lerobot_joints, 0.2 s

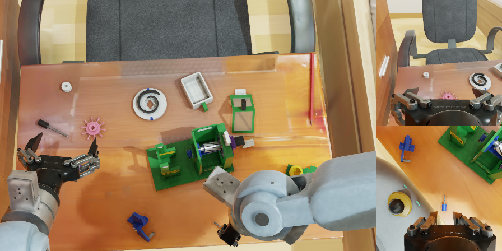R joints 3 48 -86 117 102 -40 48, 227 -88 71, 2 10 -99, 77 -63 -5, 30. L joints 88 -81 -31 -114 -6 30 6, 408 210 131, 79 -13 -60, -15 -99 2, 104. Camera 102 -2 1099, 31 -2 -95, -5 -100 0
{"right_j1.pos": 2.9, "right_j2.pos": 48.3, "right_j3.pos": -85.5, "right_j4.pos": 117.2, "right_j5.pos": 102.3, "right_j6.pos": -40.1, "right_j7.pos": 48.0, "right_grip.pos": 29, "left_j1.pos": 87.6, "left_j2.pos": -80.6, "left_j3.pos": -31.0, "left_j4.pos": -114.3, "left_j5.pos": -6.4, "left_j6.pos": 29.7, "left_j7.pos": 5.9, "left_grip.pos": 100}

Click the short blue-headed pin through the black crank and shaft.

{"right_j1.pos": 4.2, "right_j2.pos": 52.8, "right_j3.pos": -87.3, "right_j4.pos": 115.1, "right_j5.pos": 108.8, "right_j6.pos": -39.1, "right_j7.pos": 53.0, "right_grip.pos": 30, "left_j1.pos": 87.6, "left_j2.pos": -80.6, "left_j3.pos": -31.0, "left_j4.pos": -114.3, "left_j5.pos": -6.4, "left_j6.pos": 29.7, "left_j7.pos": 5.9, "left_grip.pos": 100}
